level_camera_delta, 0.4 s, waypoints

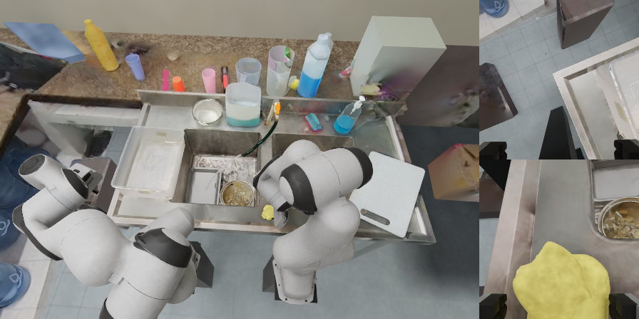R 154 1147 386, -30 94 -17, 3 18 98, 76. L -554 882 332, 0 100 0, 43 0 90, 78. Camera 1195, 0 87 50, 100 0 0

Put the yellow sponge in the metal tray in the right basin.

R500523504502497498502 L500500500500500500500
